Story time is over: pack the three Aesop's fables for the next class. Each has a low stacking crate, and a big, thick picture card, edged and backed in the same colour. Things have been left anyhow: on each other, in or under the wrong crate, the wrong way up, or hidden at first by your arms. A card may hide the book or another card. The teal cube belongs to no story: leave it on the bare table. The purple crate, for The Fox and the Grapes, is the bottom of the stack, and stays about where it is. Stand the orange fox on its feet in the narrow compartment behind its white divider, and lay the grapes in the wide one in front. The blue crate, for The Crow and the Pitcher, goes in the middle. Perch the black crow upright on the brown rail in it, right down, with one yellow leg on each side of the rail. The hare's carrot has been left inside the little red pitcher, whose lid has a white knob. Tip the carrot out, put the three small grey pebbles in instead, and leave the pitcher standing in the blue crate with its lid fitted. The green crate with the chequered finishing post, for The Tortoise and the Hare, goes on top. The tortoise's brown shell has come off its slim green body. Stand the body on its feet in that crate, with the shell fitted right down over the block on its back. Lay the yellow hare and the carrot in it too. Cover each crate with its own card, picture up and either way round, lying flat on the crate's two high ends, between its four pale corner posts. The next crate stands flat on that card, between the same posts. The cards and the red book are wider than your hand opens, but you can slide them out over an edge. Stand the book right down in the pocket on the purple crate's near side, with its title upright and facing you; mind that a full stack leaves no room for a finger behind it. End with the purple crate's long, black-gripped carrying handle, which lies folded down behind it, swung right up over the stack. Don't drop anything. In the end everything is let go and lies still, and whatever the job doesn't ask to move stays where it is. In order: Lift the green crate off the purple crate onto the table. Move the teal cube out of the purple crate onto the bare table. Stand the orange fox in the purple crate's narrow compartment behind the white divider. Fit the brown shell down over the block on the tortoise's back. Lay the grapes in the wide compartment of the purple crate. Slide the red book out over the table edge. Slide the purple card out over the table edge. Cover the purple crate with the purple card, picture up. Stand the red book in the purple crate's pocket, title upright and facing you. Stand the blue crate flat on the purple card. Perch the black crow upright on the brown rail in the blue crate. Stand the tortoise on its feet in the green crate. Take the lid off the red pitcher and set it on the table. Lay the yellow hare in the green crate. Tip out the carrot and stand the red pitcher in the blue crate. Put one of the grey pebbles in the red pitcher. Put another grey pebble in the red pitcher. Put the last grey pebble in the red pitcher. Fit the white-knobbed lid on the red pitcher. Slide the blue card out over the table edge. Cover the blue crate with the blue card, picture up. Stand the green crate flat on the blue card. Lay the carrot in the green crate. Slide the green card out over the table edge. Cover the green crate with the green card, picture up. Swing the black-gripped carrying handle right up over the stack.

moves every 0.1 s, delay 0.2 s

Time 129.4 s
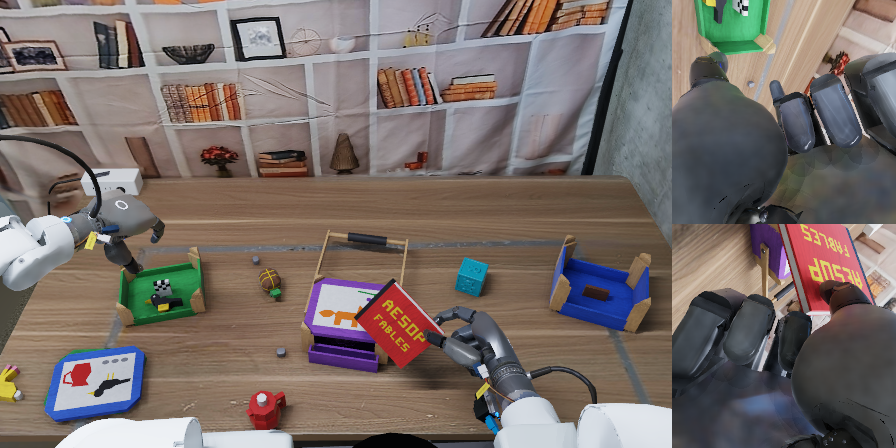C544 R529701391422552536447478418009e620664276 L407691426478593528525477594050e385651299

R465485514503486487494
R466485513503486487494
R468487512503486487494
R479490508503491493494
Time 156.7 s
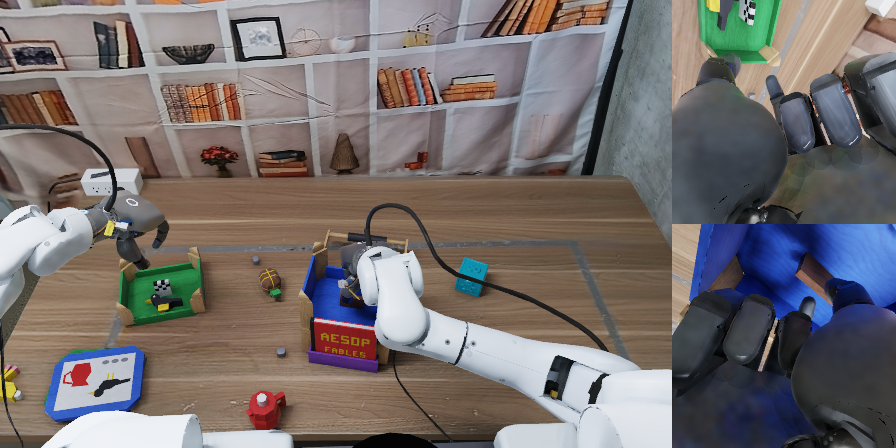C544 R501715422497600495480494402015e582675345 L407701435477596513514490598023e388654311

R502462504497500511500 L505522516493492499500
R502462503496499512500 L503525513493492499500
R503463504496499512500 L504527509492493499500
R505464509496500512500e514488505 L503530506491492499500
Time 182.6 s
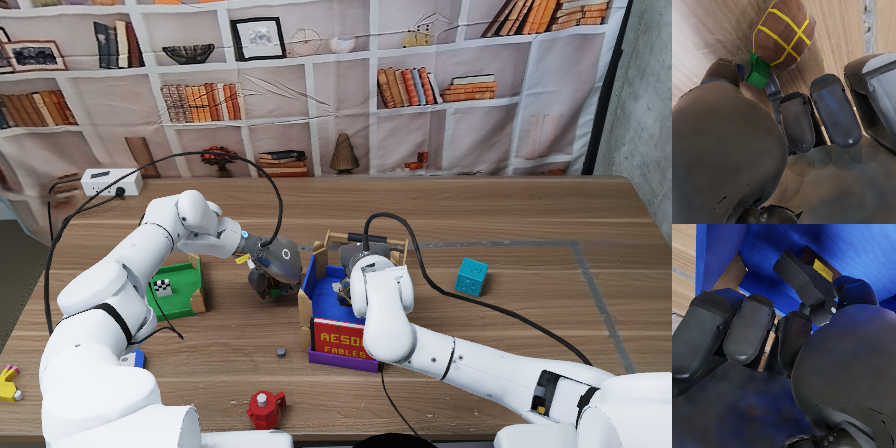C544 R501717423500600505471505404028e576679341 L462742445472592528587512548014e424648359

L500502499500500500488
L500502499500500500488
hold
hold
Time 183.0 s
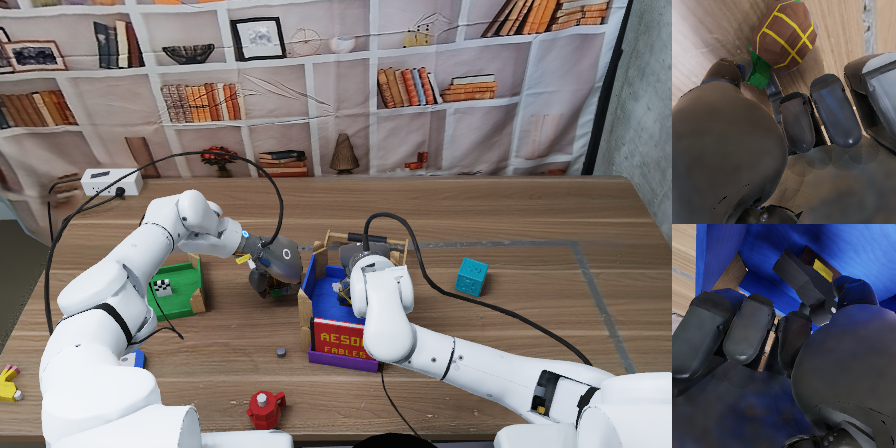C544 R501716423500600505471505404028e576678342 L462742444471592528587513548014e422647358

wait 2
R500487500 L500484500
R500474499 L500467500
R500457510 L498449504
R499448519501499501500e495485520 L495439506
R490457507501494502500e498492510 L483451506502497499490
R481474488500490504500 L472466505503494498490
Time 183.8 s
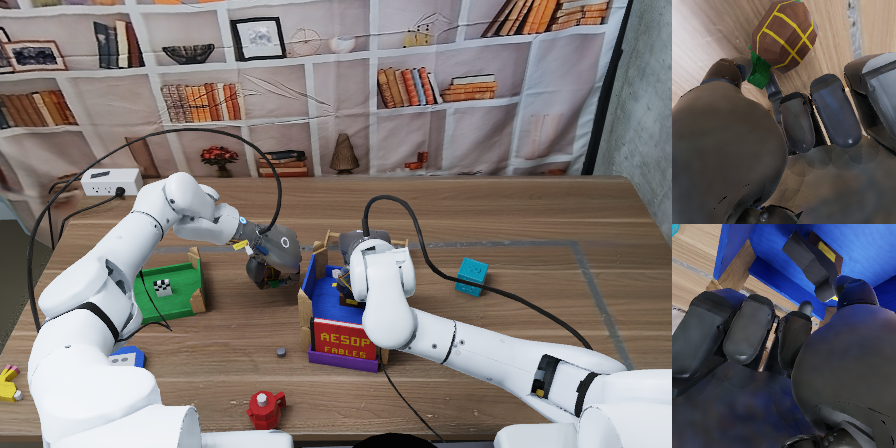C544 R500701426500600505474505404028e577675346 L460725443472592527587512548014e416644356

R477488475498488504500 L464479501502493498490e471490486
R488493485499493502500 L478489499501496499490e481490492
R488498484500494502500 L474497500501496501490
R483502477499491502500 L470497500502495499490
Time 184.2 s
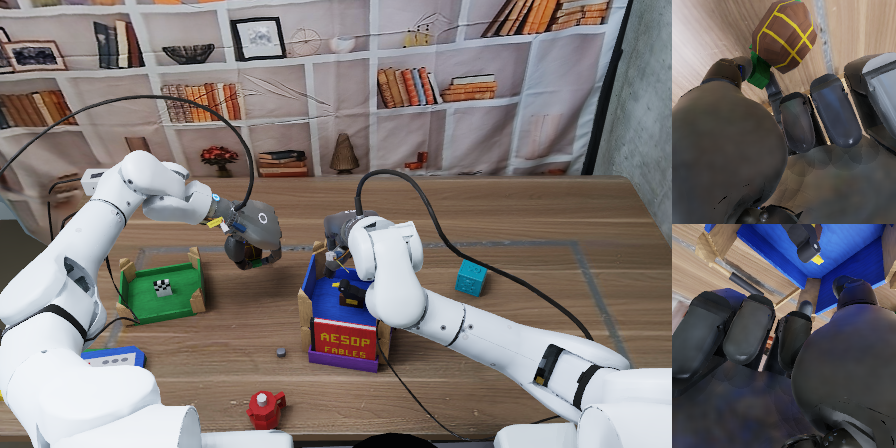C544 R492695419495600504486503401028e578674347 L450718443472592526583509555014e408641352

R478504469498488503500e510500497 L461498500502493498490
R486503479499493502500e509496501 L473499499501495498490
R487501480500493502505 L475500499501495498490
R482500475500490502505 L470499499501494498490
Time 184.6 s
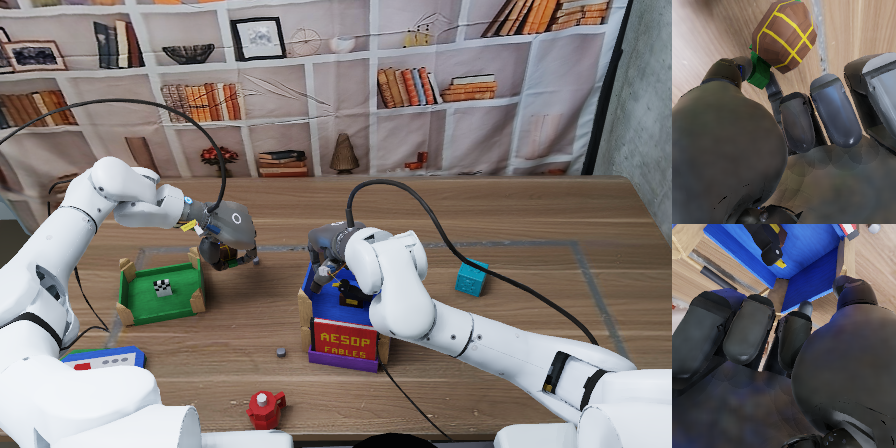C544 R486696410491600501497501400028e579675345 L439717443472592526579507561014e402640348

R479503469498489503500 L461500499501493498490
R486504479498493502500 L474500500501495498490
R486503480499493502500e506497501 L473500500501494498490
R482503475499490503500e507496502 L469500499502494498490
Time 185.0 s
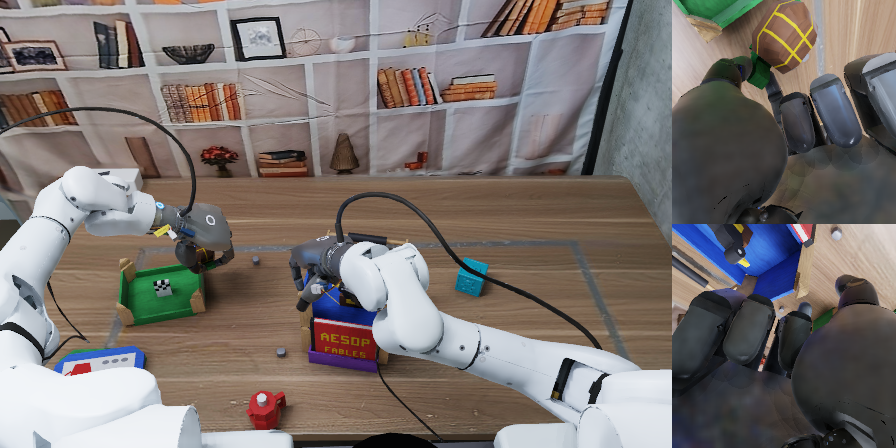C544 R479696401488599499509500400032e581675344 L427718442472593525574504567014e398640344

R479502470499488502500 L460501499502492498490
R487501480500493501500 L472501499501495499490e492494494
R486502479499493502500 L473501499501495499490e494494496
R481503474499490503500 L468501500501494498490
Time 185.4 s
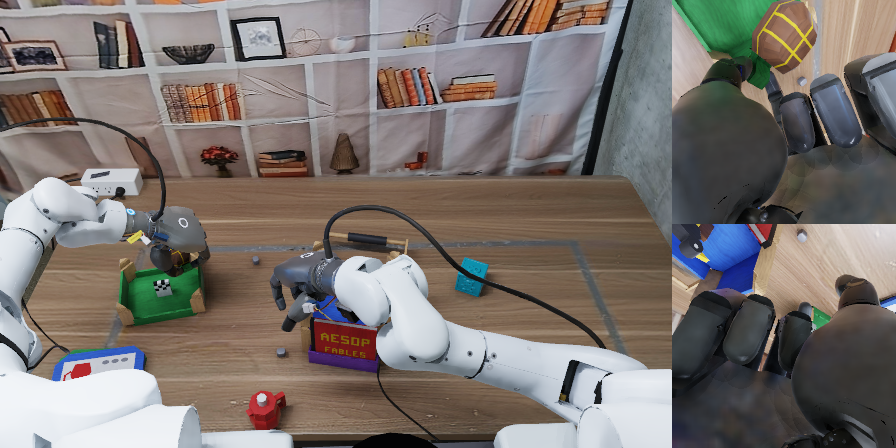C544 R473697391485599496522500402032e583676343 L416719441473593524569501573014e395639340

R478504469498489503500 L460502500501492498490
R486503479499493502500e501500499 L472501500501494499490
R485505479499492502500e502501498 L477508500501495499490
R483507476499490503500 L477516499501496498490
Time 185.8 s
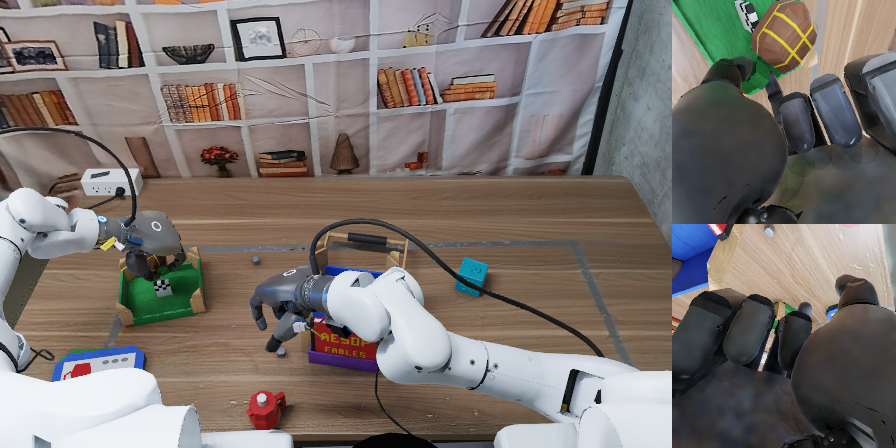C544 R466698381481598492534499406032e583677341 L404719440473593523563498578014e394638339

R480509471498489503500 L471523498500495498490
R488508480499493502500 L482516499500496499490
R495519490499495501500 L493519501
R499532494499494501500 L501527502
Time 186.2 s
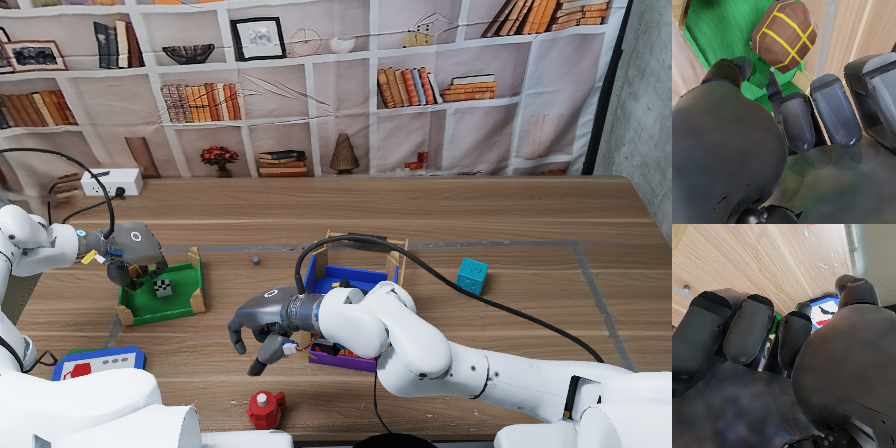C544 R459699372479597489546500411032e584678339 L395727439474594522558497581014e396640340

R502538495498494500500 L501534498
R503524499 L501521498
R506518504 L500506500
R506517507 L500499502
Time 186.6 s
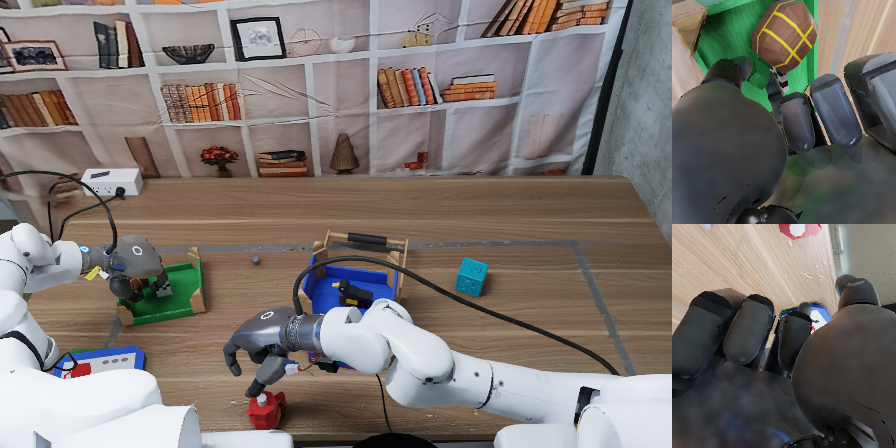C544 R459710370478597486553500415032e588679336 L395736439474594523558496581014e399643343

R508520507 L501498502
R507516505 L501498502
R506513504 L501498502
R504511504 L500498502
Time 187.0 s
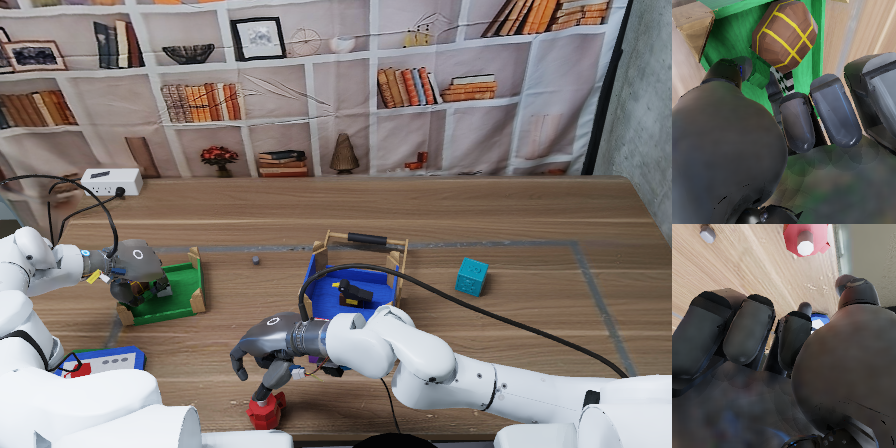C544 R460716372478597486553500415032e589679334 L395737439474594523558496581014e400644344

R504509504 L501498502
R504509503
R504509503
R504509503
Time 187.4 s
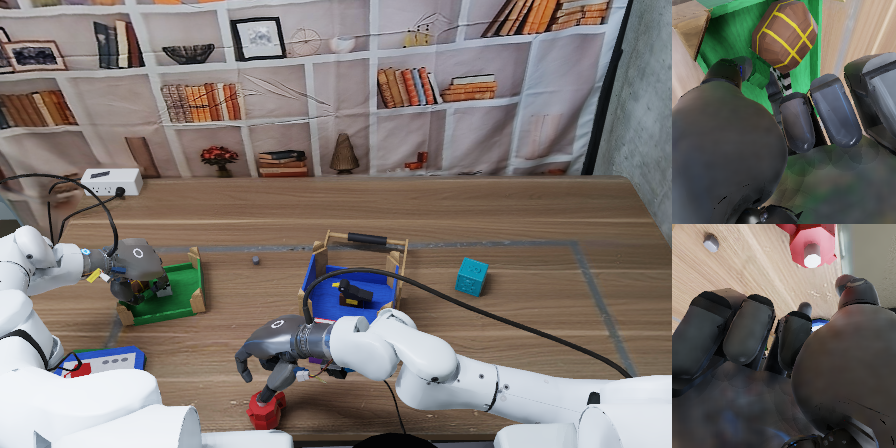C544 R461719373478597486553500415032e591679334 L395736439474594523558496581014e400644344

R503506502
R502504501
R501502500
R501502500
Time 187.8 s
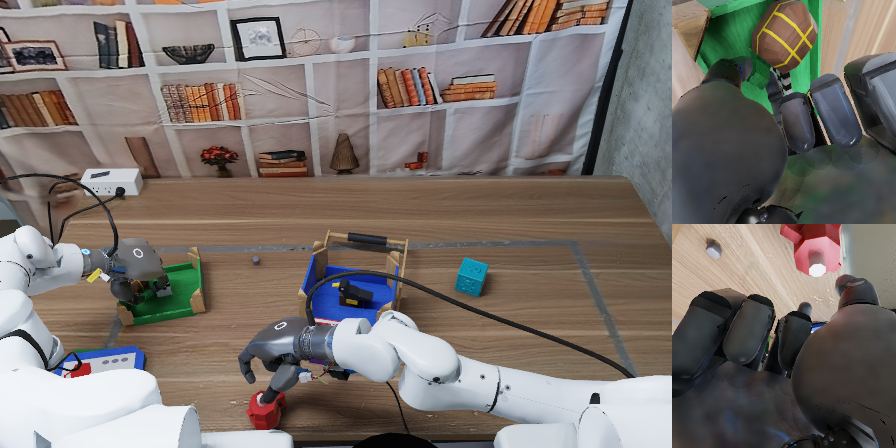C544 R462721374478597486553500415032e591679333 L395736439474594523558496581014e400644344

R501502500
R501502500
hold
hold
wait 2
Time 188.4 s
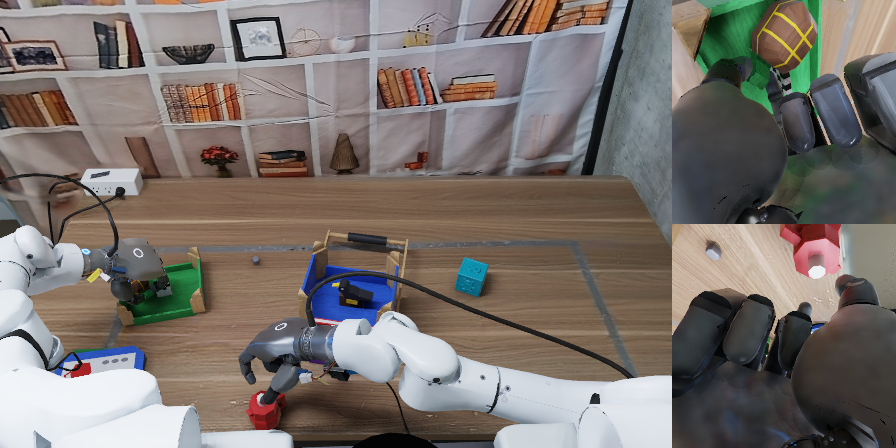C544 R462721374479597486553499415032e591679333 L395736439474594522558497582014e400643344

L501500500498498500490
L502499499496497501490
L502501500497498501490
L501503500
L499507499
L498508499
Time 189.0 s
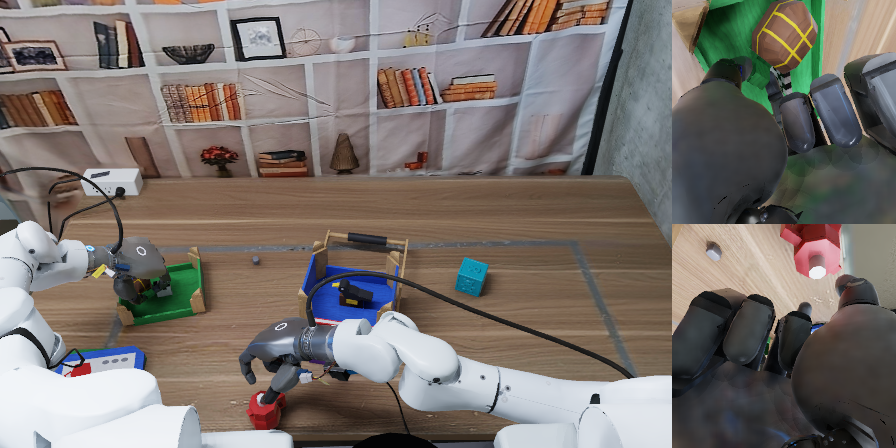C544 R462721374479597486553499415032e591679333 L396737440473594519556499583014e401644345

L498509498
L499508499
L498507499
L499505499
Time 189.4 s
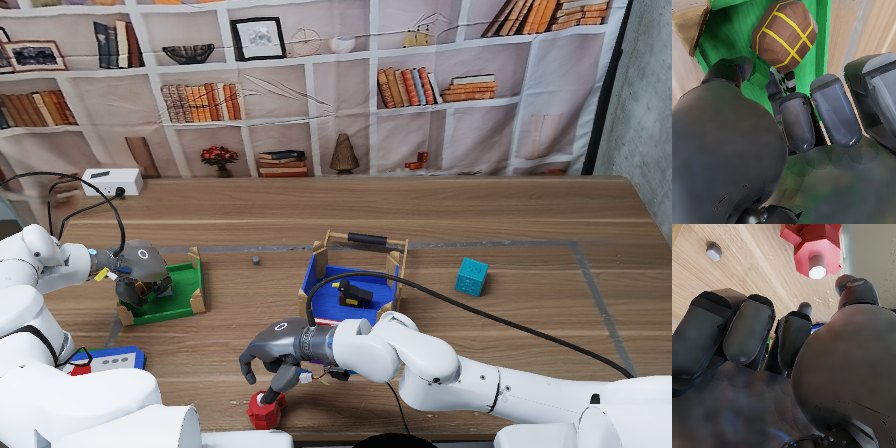C544 R462721374479597486553499415032e591679333 L396740440473594519556499583014e403644347

L498504500
L498504499
L498503499
L499502499
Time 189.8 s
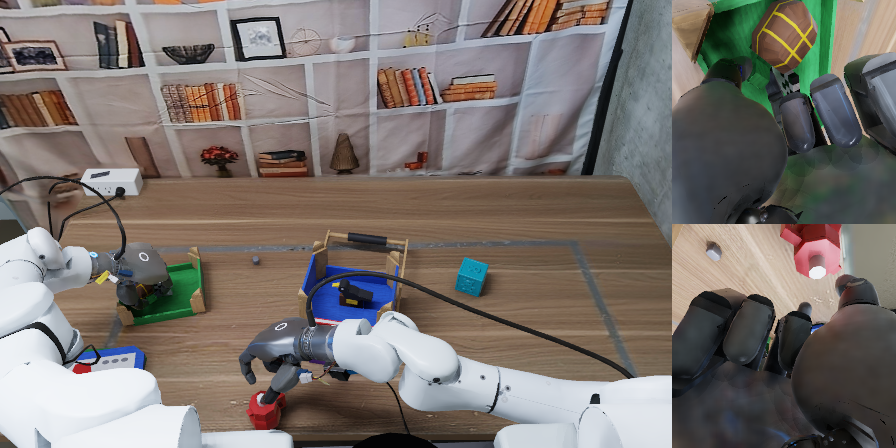C544 R462721374479597486553499415032e591679333 L396741440473594519556499583014e405645348

L499502499
L499502498
L499502498
L498502498
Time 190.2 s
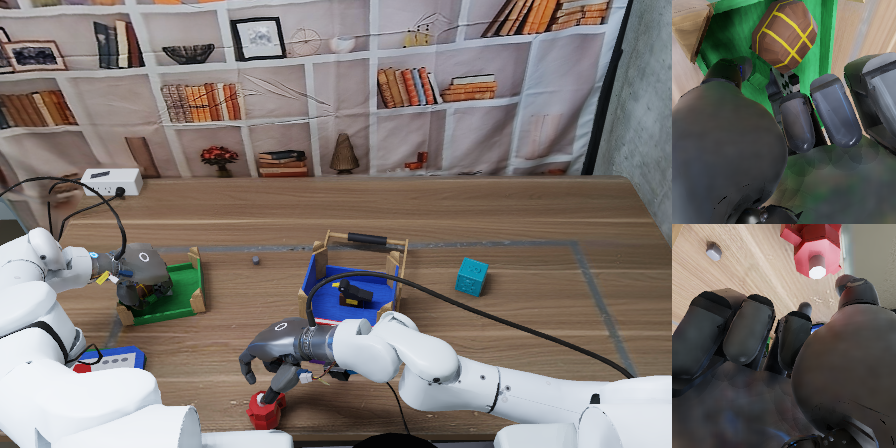C544 R462721374479597486553499415032e591679333 L396741440473594519556499583014e405645348

L498502498
L498501498
L499501499
L499501498
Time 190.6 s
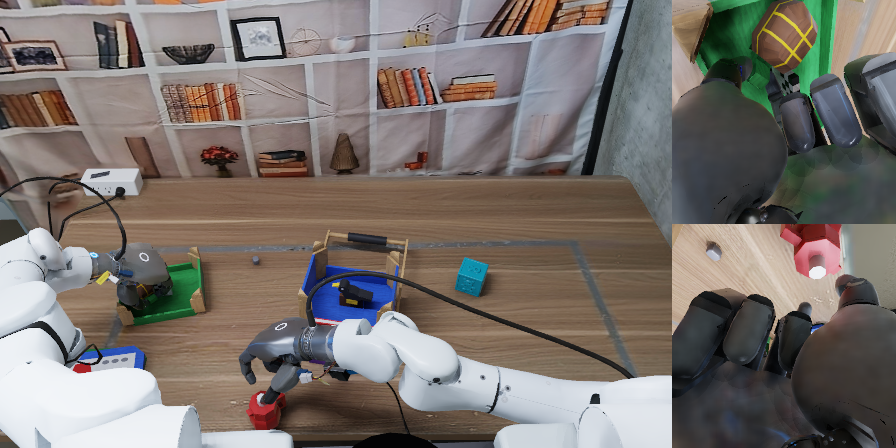C544 R462721374479597486553499415032e591679333 L396741440472594519556499583014e405645348

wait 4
L500501499500500500514
L500501500500500500514
L500501500500500500512
L501498502
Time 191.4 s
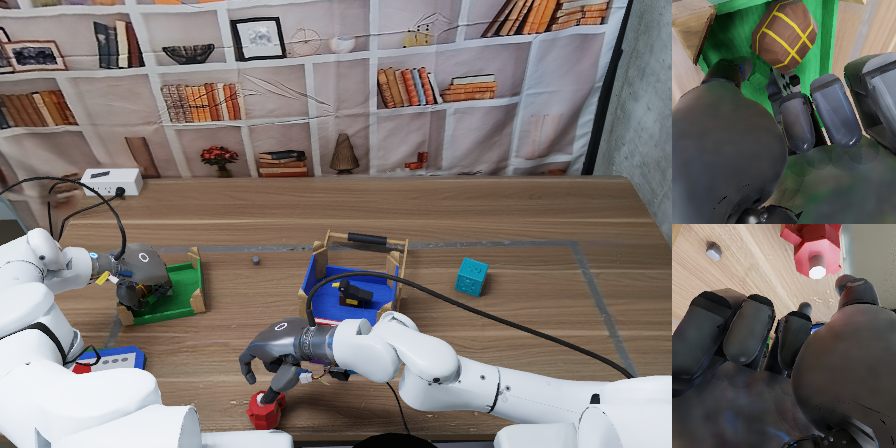C544 R462721374479597486553499415032e591679333 L395741439472594518555500583021e405645348

L502497503
L502498502
L501498502
hold
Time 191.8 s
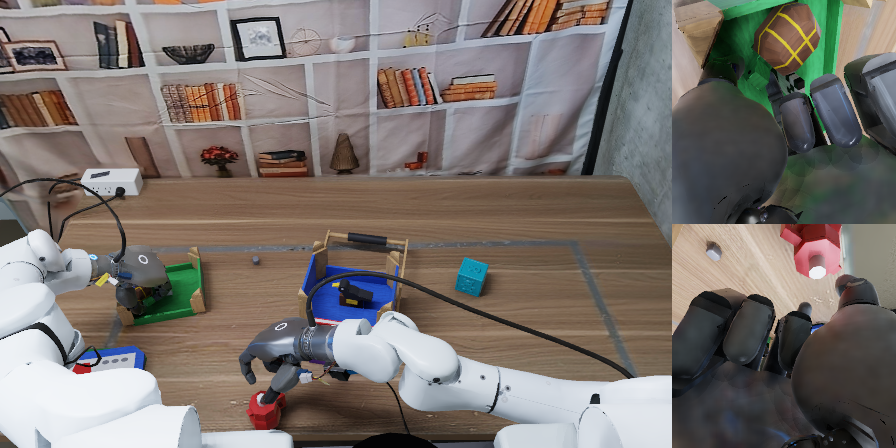C544 R462721374479597486553499415032e591679333 L396741439473594519556500583023e405645348

hold
hold
hold
R500503500500499500500
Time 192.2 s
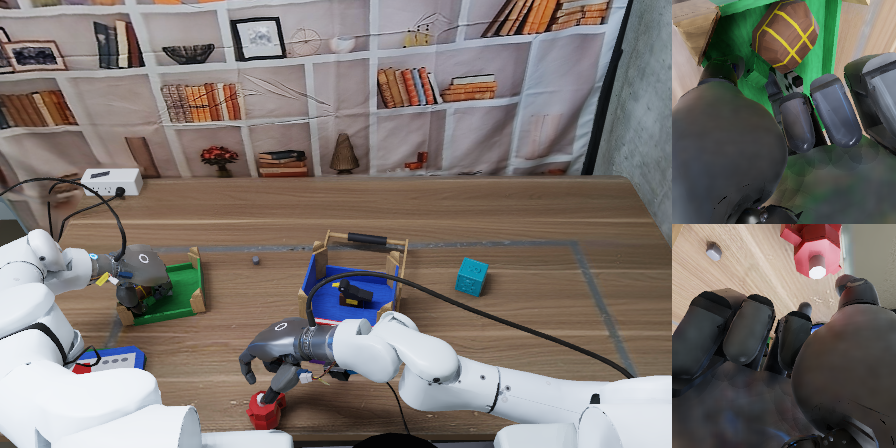C544 R462721374479597486553499415032e591679333 L395741439472594519556500583023e405645348

R500506500500498501500
R500508501500498500500
R501508502500498500500
R499507501500497500500
R500506501500497500500
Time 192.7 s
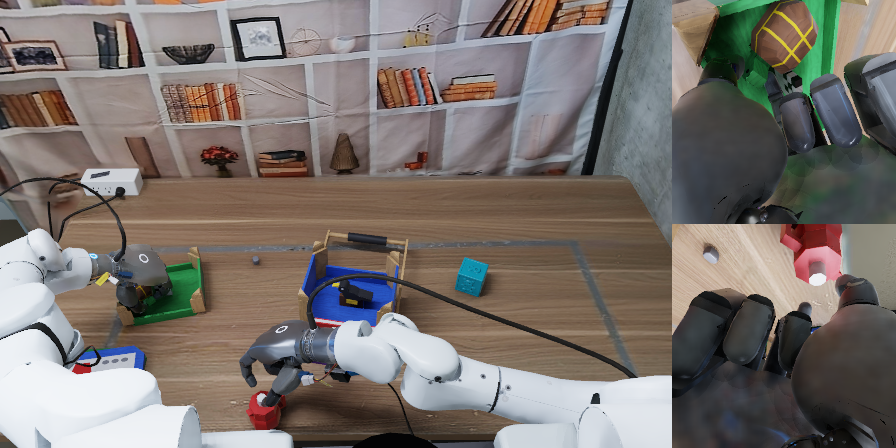C544 R462724373479596485556499417032e592679333 L395741439472594519556500583023e405645348

R500506502
R500507501
R500508500
R499508499
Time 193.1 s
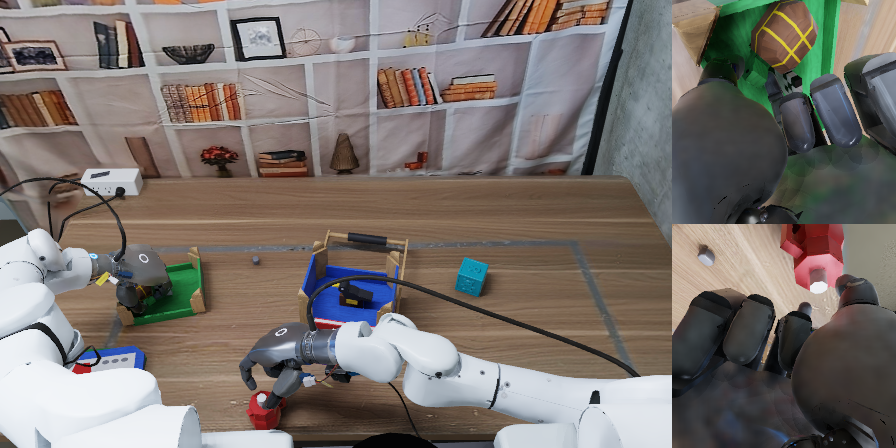C544 R462727374479597484557499418032e592679334 L395741439472594519556500583023e405645348

R499508499
R499507499
R499503499500500500478
R498501498500500500478
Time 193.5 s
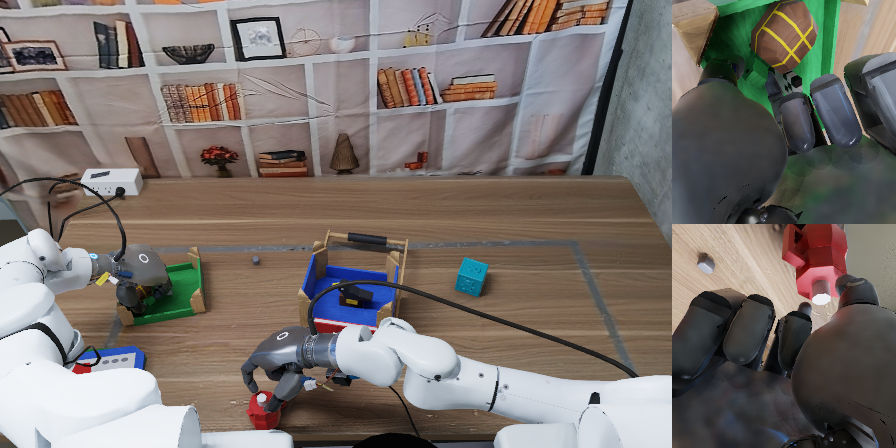C544 R462730374479597484557499418032e592679333 L395741439472594519556500583023e405645348

R498499499500499500493
R498499498
hold
hold
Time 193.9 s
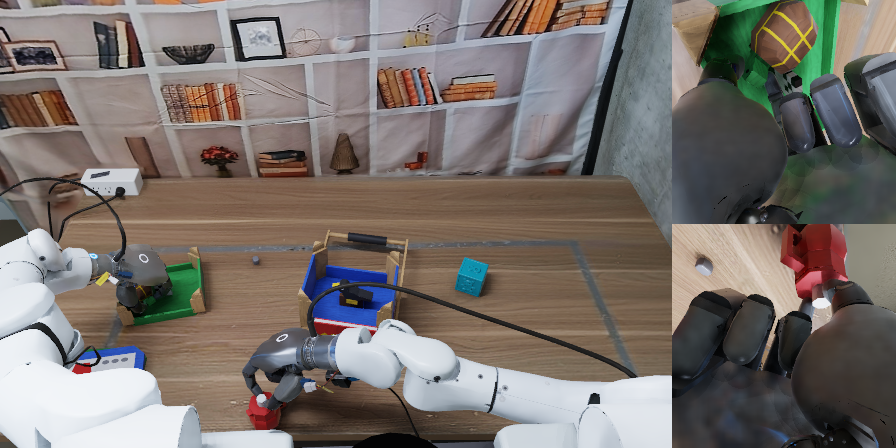C544 R462730374479597484558499418014e591679333 L395741439472594519556500583023e404645348

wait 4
R497486503501501500500 L502493501
R495471507 L503486502
R485477518501502501500 L499478502500499500500
R479492528502503501500 L494475501
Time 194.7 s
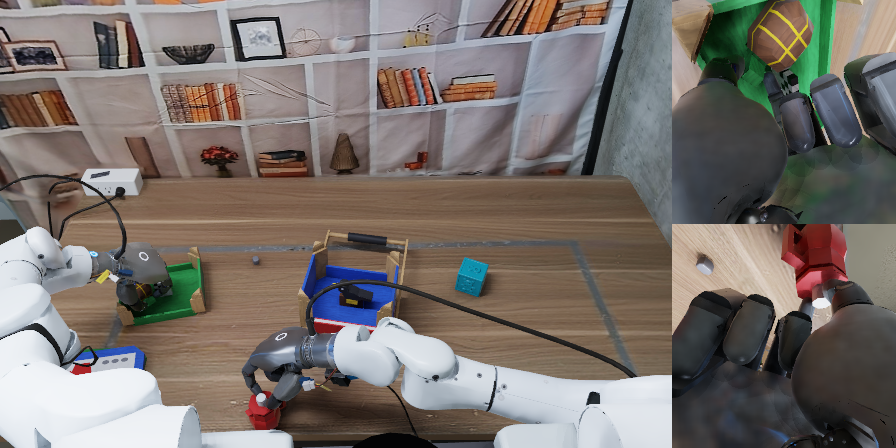C544 R461726374480597484557498418014e589679335 L396738440472594519555499583023e402644346

R478504530501504500500 L492473502500498500500
R486504520 L495481503
R485506520501502499500 L489482499500497500500
R481509525501502499500 L480480492499495500500
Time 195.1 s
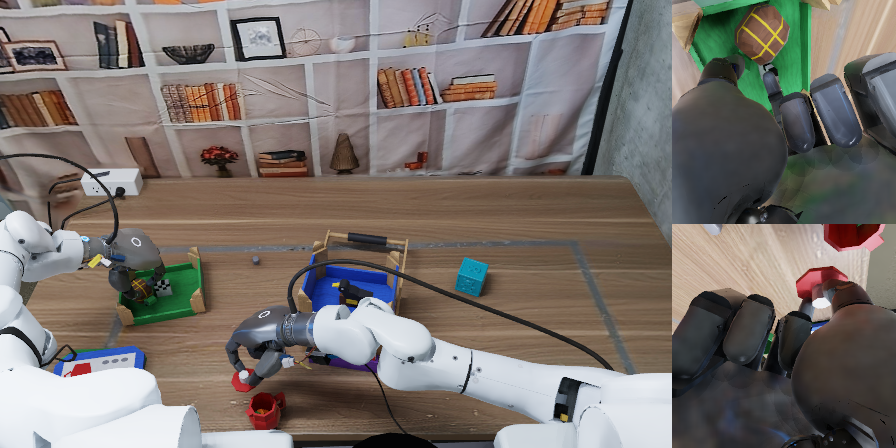C544 R453724384478597486554500416014e581679340 L393729441472594518553499585023e398640343

R477509528501503500500 L474477491500494500500
R486507520 L482487492500496501500
R490514514500502499500 L482497486500496501510
R489523514501502499500 L478502478499496500510
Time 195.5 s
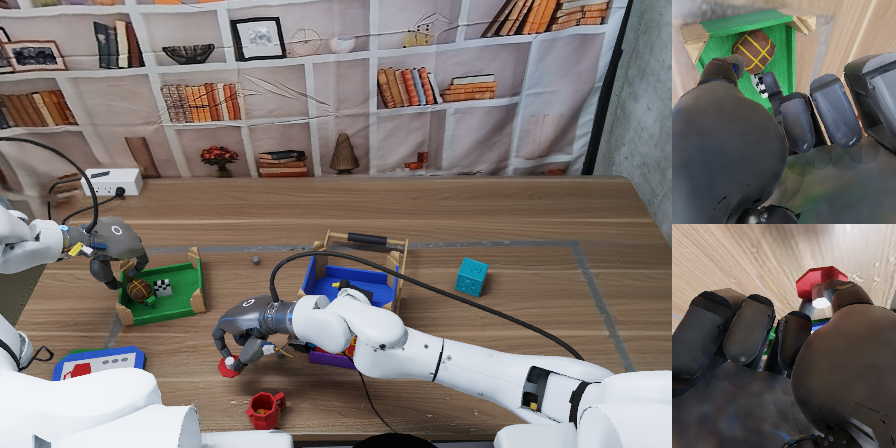C544 R446727392479597488551501414014e572679343 L385721439470594516546500589023e393638337

R488528516501503499500 L469505471499495501505
R493519510 L480504480499496501500
R498517504 L481507479499497501507
R500519502 L479508476499496500507
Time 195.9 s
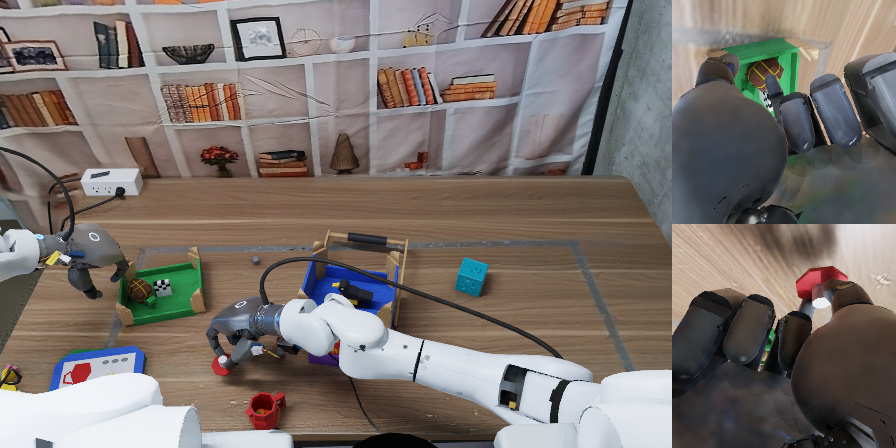C544 R442736397479597489549501413014e566679343 L377721431469594514541500591032e388637329

R501524500 L472509471499495501500
R501518499 L481508479499497501500
R500508498 L482509479499497500508
L480508476499496500507
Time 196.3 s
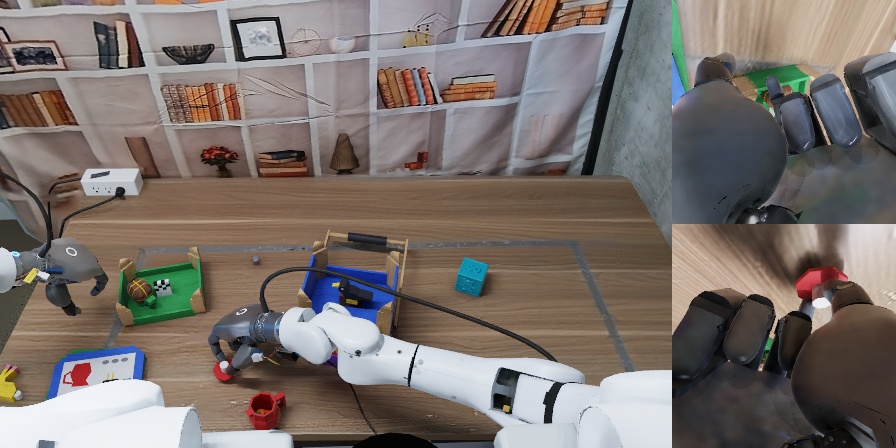C544 R441742398479597490549501413014e564679343 L368723423468594512536500593037e385636322

L472509470498495501500
L482508479499497501500
L482508480499497500508
L480508475499496500508
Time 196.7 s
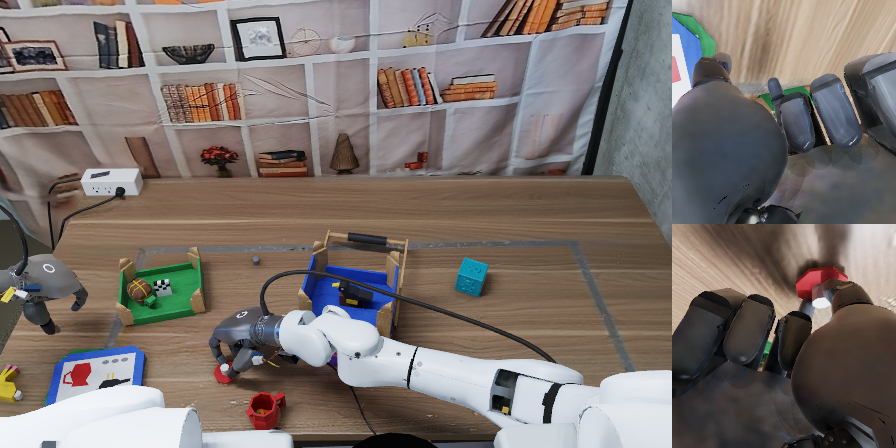C544 R441743398479597490549501413014e564679342 L360725415467594511530500595043e382635316

L472510470498495501500
L481509477498497501500e498503489
L482509478499497500505e499505490
L479508475500496499505
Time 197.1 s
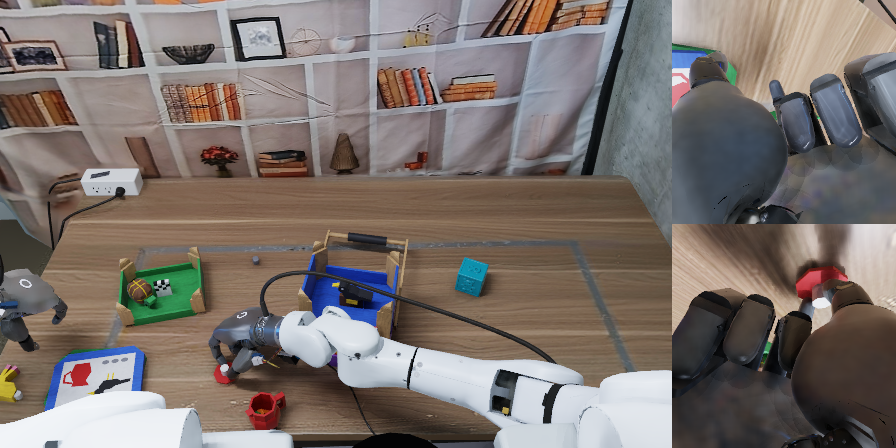C544 R441743397479597490549501413014e564680342 L353727407466594509525500597050e381634311

L473511470498495500500
L480508478498496501500
L484507482499497501500
L486506483499498500500
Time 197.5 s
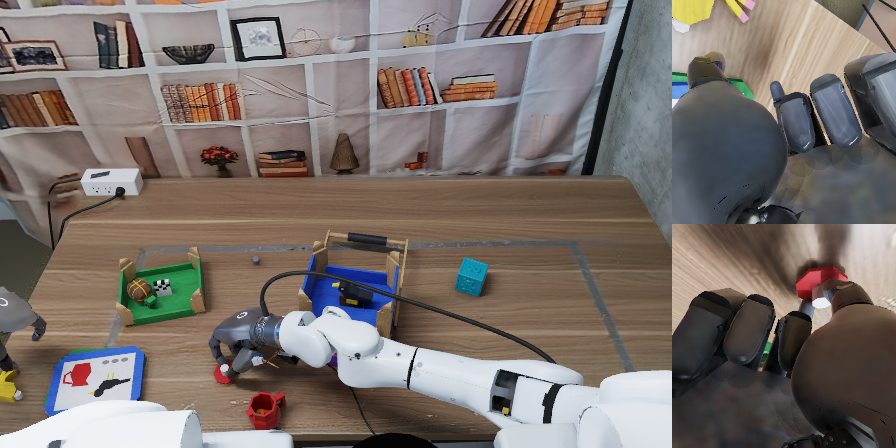C544 R441743397479597490548501413014e564680342 L344729398467594507520499598054e381634308

L487507483498497500500
L489505486
L491505488
L492504489499499500500
